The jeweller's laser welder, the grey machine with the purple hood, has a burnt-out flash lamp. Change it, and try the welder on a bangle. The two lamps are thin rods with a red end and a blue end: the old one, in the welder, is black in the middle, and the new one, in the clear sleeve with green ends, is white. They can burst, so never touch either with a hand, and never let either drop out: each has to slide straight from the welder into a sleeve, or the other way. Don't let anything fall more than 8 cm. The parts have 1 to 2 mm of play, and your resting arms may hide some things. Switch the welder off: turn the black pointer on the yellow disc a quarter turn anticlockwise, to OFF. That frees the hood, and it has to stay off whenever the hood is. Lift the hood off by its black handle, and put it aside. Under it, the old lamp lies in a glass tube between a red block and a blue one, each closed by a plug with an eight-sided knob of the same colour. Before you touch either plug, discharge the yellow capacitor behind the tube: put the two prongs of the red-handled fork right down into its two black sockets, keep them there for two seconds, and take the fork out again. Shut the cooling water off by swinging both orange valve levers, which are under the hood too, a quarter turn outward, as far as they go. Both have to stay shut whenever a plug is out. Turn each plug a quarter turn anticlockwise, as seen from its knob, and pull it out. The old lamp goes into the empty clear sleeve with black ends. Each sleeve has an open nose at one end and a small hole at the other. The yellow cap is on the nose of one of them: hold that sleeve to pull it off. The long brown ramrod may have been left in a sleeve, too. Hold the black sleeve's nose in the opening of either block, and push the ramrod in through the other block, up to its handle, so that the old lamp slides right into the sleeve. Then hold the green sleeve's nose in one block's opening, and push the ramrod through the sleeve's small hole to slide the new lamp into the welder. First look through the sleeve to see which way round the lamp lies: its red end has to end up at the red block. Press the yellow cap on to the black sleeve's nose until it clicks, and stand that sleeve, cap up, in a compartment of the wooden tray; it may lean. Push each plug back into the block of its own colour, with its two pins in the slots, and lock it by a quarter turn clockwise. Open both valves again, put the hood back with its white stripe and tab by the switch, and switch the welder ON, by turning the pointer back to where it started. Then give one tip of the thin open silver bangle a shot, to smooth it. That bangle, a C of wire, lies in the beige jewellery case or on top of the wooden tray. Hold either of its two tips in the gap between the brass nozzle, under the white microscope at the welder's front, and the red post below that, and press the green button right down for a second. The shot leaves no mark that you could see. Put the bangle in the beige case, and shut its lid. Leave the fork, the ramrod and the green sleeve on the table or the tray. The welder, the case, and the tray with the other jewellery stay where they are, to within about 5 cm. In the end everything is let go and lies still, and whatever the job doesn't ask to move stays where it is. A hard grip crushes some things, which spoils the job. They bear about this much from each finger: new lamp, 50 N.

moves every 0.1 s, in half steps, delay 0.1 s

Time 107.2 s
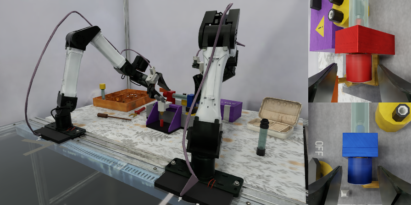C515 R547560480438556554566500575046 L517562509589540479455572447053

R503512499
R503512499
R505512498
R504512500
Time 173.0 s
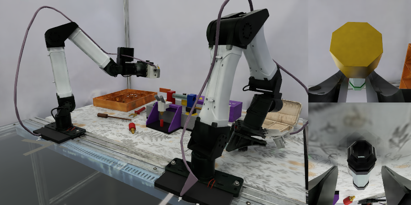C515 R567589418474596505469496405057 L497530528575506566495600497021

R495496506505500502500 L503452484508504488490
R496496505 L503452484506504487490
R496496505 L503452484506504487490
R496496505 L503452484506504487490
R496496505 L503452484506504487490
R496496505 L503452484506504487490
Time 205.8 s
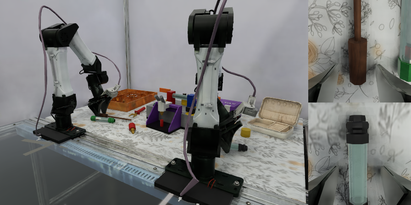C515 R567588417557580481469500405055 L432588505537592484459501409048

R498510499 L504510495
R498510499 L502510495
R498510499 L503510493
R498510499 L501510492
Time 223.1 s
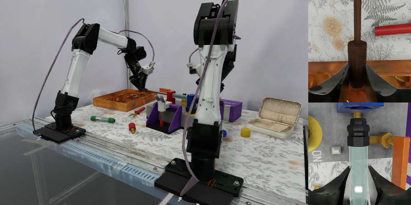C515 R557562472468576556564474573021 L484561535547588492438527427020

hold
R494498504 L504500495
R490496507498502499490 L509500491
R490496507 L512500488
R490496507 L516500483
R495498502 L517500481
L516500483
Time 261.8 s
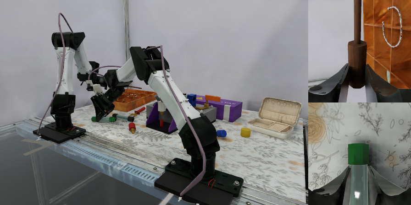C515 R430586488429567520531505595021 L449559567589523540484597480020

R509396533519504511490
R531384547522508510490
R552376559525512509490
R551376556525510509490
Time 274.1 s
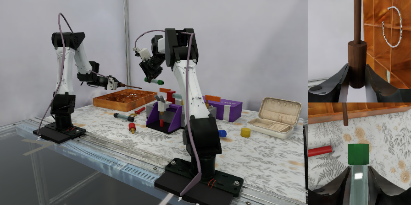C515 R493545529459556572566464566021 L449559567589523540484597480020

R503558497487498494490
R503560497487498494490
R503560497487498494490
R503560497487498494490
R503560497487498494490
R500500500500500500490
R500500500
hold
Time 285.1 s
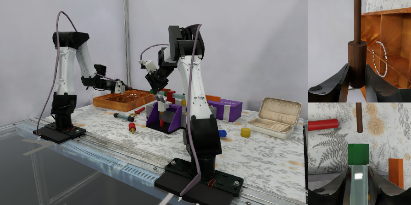C515 R500560521458559568563465569021 L460562556588523541484597479020

R510506493494504499490 L499492502
R510506493494504499490
R510506493496504498490
R510504493496504498490
R509504495496504498490 L501498498503500497490
R509506495494504499490 L504498495504502495490
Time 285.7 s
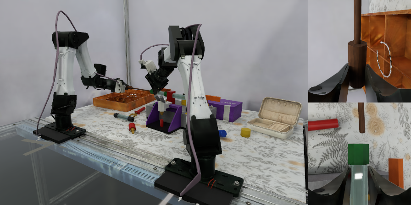C515 R500560521458559568563465569021 L461561556588522542485597481020

R510506493494504499490 L505498494507504494490
R509506495495504498490 L508500493507506494490
R509506495496504498490 L510504493507508494490
R509504495496504500490 L511512490505510494490
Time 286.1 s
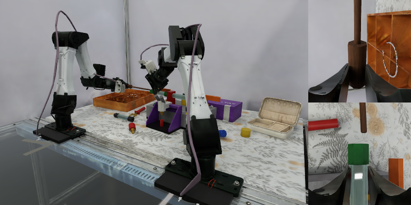C515 R500560521458559568563465569021 L461558556589518543487598485020

R509506495496504500490 L510518492500508496490
R509506495496504498490 L509522491497508497490
R509506495495504498490 L507520494496506498490
R509506495496504498490 L507520494496506500490
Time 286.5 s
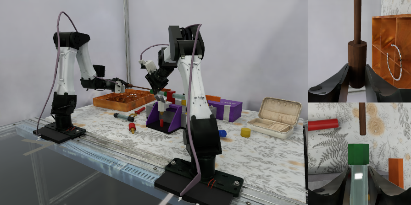C515 R500560521458559568563465569021 L461557555590514542490599489020

R509504495496504498490 L504524495493504501490
R509506495496504500490 L504526495493504501490
R509506495496504498490 L504526495493504501490
R509506495496504498490 L504526495493504501490
R509506495495504498490 L504528495493504501490
R509506495496504500490 L504528495493504501490
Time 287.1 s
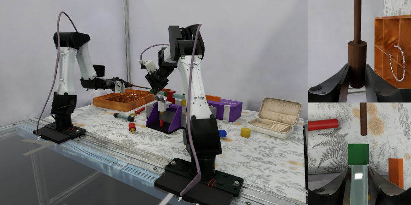C515 R500560521458559568563465569021 L462557555590513541490599490020

R509504495496504500490 L504526495493504501490
R509504495496504498490 L504518495495504502490
R509504495496504498490 L504516495
R509506495496504498490 L503516497
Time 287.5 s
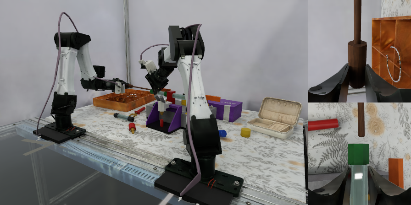C515 R500560521458559568563465569021 L462558555590514541490599489020

R509506495496504500490 L503516497
R509506495496504500490 L503516497
R509506495496504498490 L502516496
R509504495496504498490 L503516497
R509506495495504498490 L502516496
R509506495496504500490 L501516498
R509504495496504500490 L501516498
R509506495496504498490 L501516498
R509506495496504498490 L501516498
R509504495496504498490 L501516498
R509506495494504499490 L501514498
R509506495496504500490 L500512500
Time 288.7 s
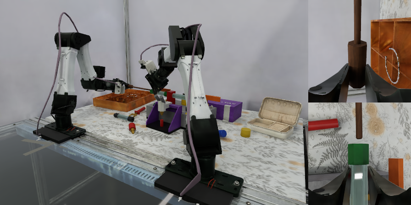C515 R500560521458559568563465569021 L462559554591514540490599488020

R509506495496504498490 L500506500
R509504495496504498490
R509504495496504498490
R509506495496504498490
R509506495496504498490
R509506495495504498490
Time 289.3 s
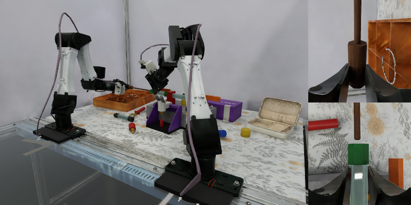C515 R500560521458559568563465569021 L462560554591515539490599487020

R509506495496504500490
R509506495496504500490
R509506495496504498490
R509504495496504498490
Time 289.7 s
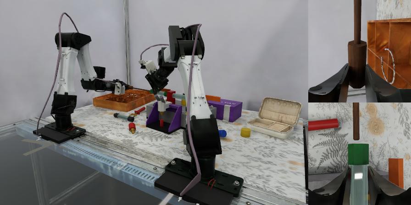C515 R500560521458559568563465569021 L462560554591515539489599487020

R509504495496504498490 L502498501501500498490
R509506495495504498490 L504498500503498497490
R509506495496504500490 L507498499504498495490
R509504495496504498490 L509494495507498494490
R509506495496504500490 L510492493505498494490
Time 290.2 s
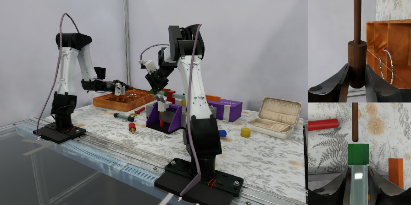C515 R500560521458559568563465569021 L463561554591515538489599487020

R509506495496504498490 L510492492504496495490
R509506495496504498490 L510490493
R507506494496504498490 L514492489
R509504495496504498490 L514496484
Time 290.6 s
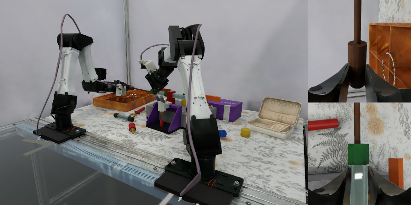C515 R500560521458559568563465569021 L464561554591513539490599490020

R509506495496504500490 L511498485
R507506494496504500490 L509498489
R507504494 L502496495
R509504495496504498490 L497496497
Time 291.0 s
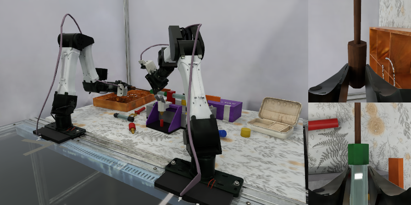C515 R500560521458559568563465569021 L466561552591513539491599489020

R509506495 L497496497
R507504494 L497496497
R507504494 L497496497
R507504494 L497496497
R509506495496504500490 L497496497
R509504495 L499496497
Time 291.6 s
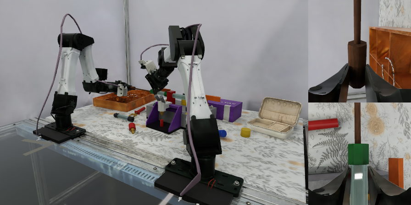C515 R500560521458559568563465569021 L466561552591513539491599489020

R507506494 L499496497
R507504494 L499496497
R507506494 L499496497
R507504494 L498496499
R507506494 L498496499
R507504494 L498494499
R507504494 L498494499
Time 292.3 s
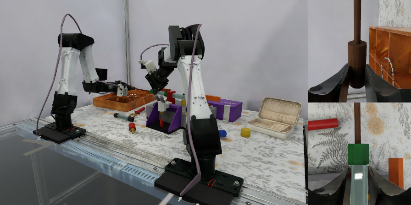C515 R500560521458559568563465569021 L466561552591513540491599489020

R507506494 L505494494
R509506495 L511494490503500497490
R507506494 L516494485
R507506494 L519494482
R507504494 L518494484505500498490
R507504494 L519496482506500496490
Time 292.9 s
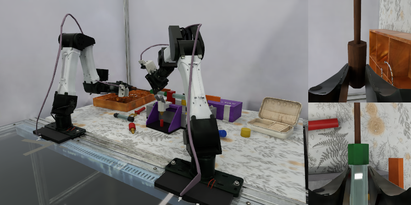C515 R500560521458559568563465569021 L468561550591512540492599490020

R507504494 L520496480
R507504494 L526496477
R507504494 L535498472
R507504494 L535498472
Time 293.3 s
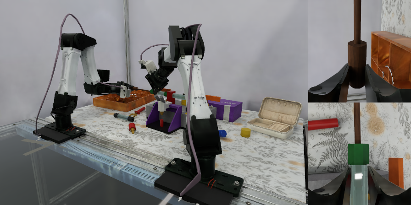C515 R500560521458559568563465569021 L470561547591510541492599492020

R507504494 L535498472
R504504495 L536498468
R504504495 L536498468
R504504495 L535500467
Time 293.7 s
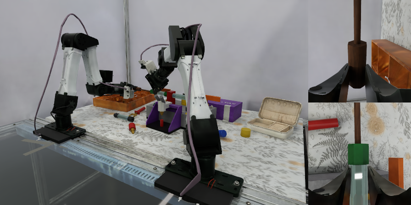C515 R500560521458559568563465569021 L476561543591510541493599492020

R504504495 L535498467
R504504495 L535498467
R504504495 L535500467
R504504495 L532500468
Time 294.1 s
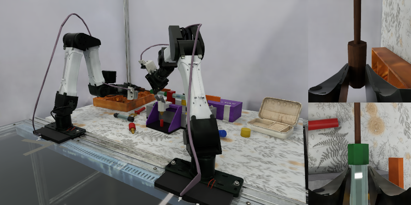C515 R500560521458559568563465569021 L481561539591510541493599493020

R504504495 L532500468
R504504495 L532500468498500499490
R504504495 L521500479
R504504495 L516500483
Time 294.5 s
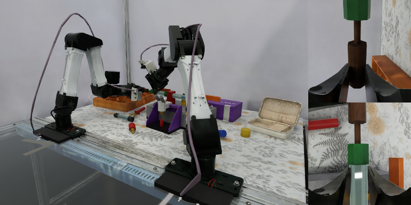C515 R500560521458560568563465569021 L486561534591509540493600493020

R504504495 L513500486
R504504495 L511500490
R504504495 L511500490
R504504495 L511500490
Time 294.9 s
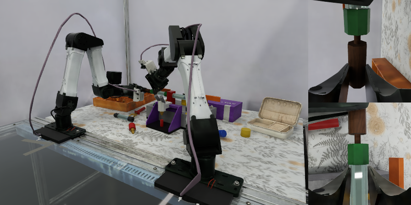C515 R500560521458560568563465569021 L488561532591510541492600494020

R504504495 L512500488
R504504495 L515500487
R504506495 L516500485
R504504495 L515500487
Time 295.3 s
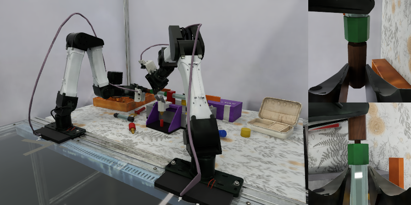C515 R500560521458560568563465569021 L490561531591510541492600494020

R504504495 L511500490
R504504495 L510500493
R506504496 L508500493
R504504495 L508500493
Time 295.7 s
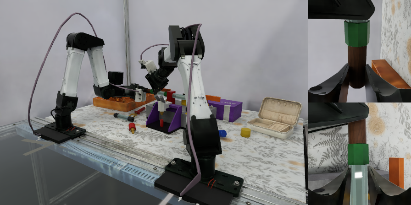C515 R500560521458560568563465569021 L490561530590510542493600493020

R506504496 L508500493
R504504495 L508500493
R506504496 L508500493
R504504495 L508500493
R504504495 L508500493
R504504495 L507500494
R504504495 L507500494
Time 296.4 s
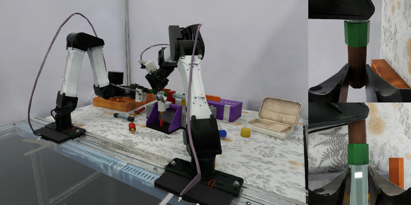C515 R500560521458560568563465569021 L490561530590510542493599493020

R504504495 L507500494
R504504495 L507500494
R504504495 L507500494
R504504495 L507500494
R506504496 L499500502
R506504496 L490500508
R504506495 L481500518
R504504495 L473500525
R506504496 L461500533
R506506496 L446500546
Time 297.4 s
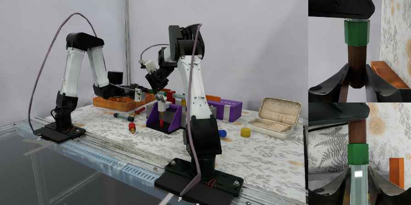C515 R500560521457559568563465570021 L490561530591509540493599492020

R505506498 L434500558
R505506498 L427498564
R506506496 L424498567
R505504498 L424496567
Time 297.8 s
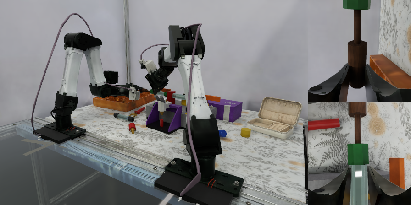C515 R500560521457559568563465570021 L483561537592510538493599490020

R505504498 L426494566505498502490
R507506499 L430494567505498502490
R507504499 L430492567507498503490
R505506498 L432492568508498501490
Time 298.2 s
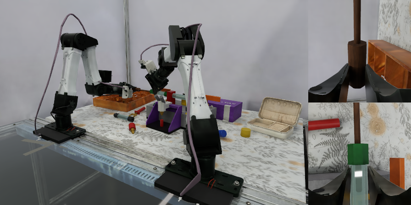C515 R500560521457559568563465570021 L472561545591511539493599489020

R502506501 L432492568508500501490
R500506504 L431492570508498501490
R498506504 L445492554508498501490
R497506507 L449494549508498501490
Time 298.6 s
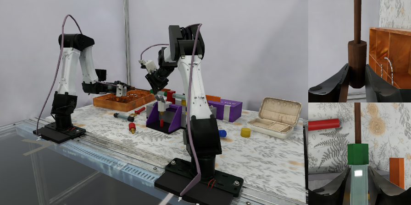C515 R500560521457559568563465570021 L464561553592511538493599489020

R494506508 L453496545508498501490
R493506510 L451500546506496501490
R491506511 L452500542505494502490
R487506514 L464500532505494502490
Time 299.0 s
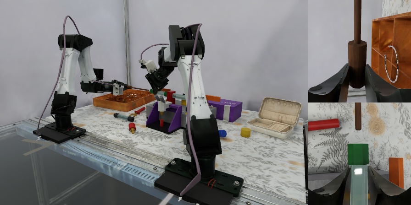C515 R500560521457559568563466569021 L460560557592510538494599490020

R484508517 L473498525505496502490
R481510522 L477498522506494501490
R478512525499502497490 L476498524506494501490
R473512530 L473498525508492501490
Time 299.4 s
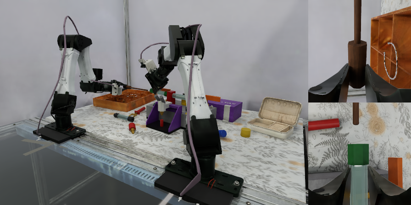C515 R500559521458561567563466570021 L459561557592510537493599489020

R470512532 L473496525508492501490
R465512534 L473494525508492501490
R461512537506496501490 L473494525508492501490
R459514536507494499490 L473494525508492501490
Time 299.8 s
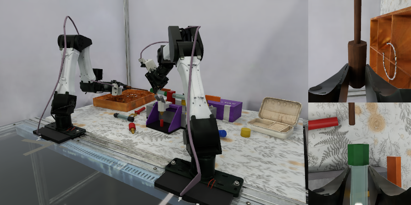C515 R500559522460563567565468569021 L459561557593511536493599489020

R460514535510492498490 L473494525508492501490
R460512535512490499490 L473494525508492501490
R463512534512490499490 L476496524506492501490
R463512534512490499490 L486500516504494500490
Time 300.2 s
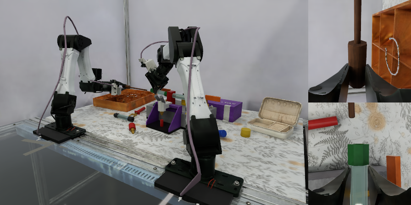C515 R501559522461564566566470568021 L457560559592510538493599491020

R460512535512490499490 L498500505
R460512535512490499490 L501498503
R460512535512490499490 L501494503
R462512535512490499490 L501494503
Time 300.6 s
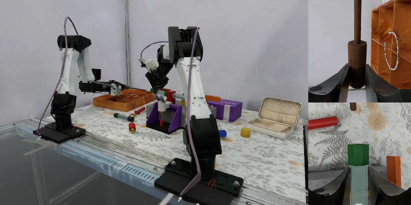C515 R501559522461564566566470568021 L456561560591510539493599490020

R462512535512490499490 L501494503
R467512533514492498490 L501494503
R469512530514492498490 L499496502
R472514529512492497490
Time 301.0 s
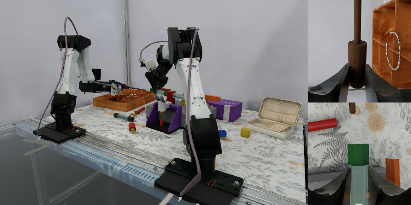C515 R500559523462564566567470568021 L456560560591510540493599492020

R472514529512490497490
R472514529512490499490
R470514528512490499490
R470514528512490499490
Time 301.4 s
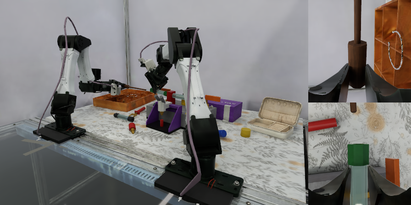C515 R500559523462564566567469568021 L456560560591509540493600493020

R472514529512490499490
R470514528512490499490
R470514528512490499490
R470514528512490499490
R500500500500500500490 L500500500
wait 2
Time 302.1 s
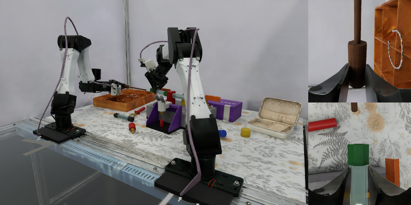C515 R500559522462565566567470568021 L456560561591509540493600493020

R493498501
R492496503
R490496502
R490496502 L501502498
R490496502
R490496502
R492496503
R492496503
R492498503
R492498503
R494496504
R494498504
R494496504
R494496504
R494496504
R494496504
R492498503
R494496504
R496496505
R497498503
R497498503
R488500512506496501490
R475506526511492500490
R468510532515490500490
R468510532515490500490
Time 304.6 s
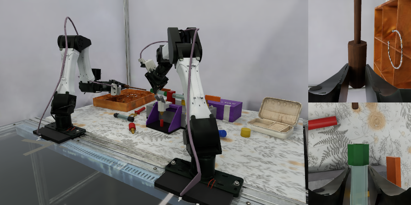C515 R500559522462565566567469568021 L456560561591509540493599492020

R474514528512490499490
R484520521507492499490
R490524517505494498490
R492522518504494500490
